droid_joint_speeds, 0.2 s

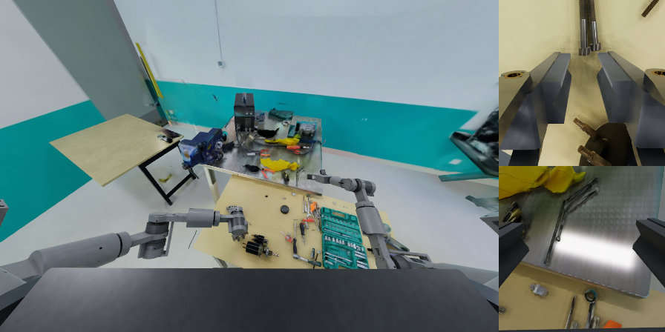R joints 108 -85 -64 -81 12 54 -7, 745 -441 223, 74 1 -67, -1 -100 -2, 74. L joints 48 103 -13 -50 -41 69 -108, 409 65 21, 0 0 -100, 46 -89 0, 21. Torso joints 88. Base. Camera 105 1 959, 71 1 -71, 0 -100 -1

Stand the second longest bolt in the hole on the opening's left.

[0.00, 0.00, 0.00, 0.00, 0.00, 0.00, 0.00, 0.00, -0.01, 0.00, 0.01, 0.06, -0.02, -0.04, 0.03, 0.70, 0.000, 0.000, 0.000, 0.00]
